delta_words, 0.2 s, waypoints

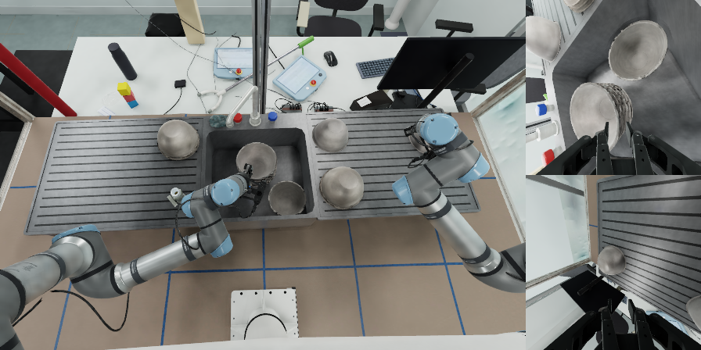R 588 772 512, 43 73 53, -82 56 -11, 36. L -37 998 391, 20 85 49, -31 53 -79, 35. Camera 1186, 2 93 37, 100 -2 0

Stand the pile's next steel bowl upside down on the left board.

R left 1 tipaway 0 open 1 L right 2 down 7 away 4 tipaway 0 close 35
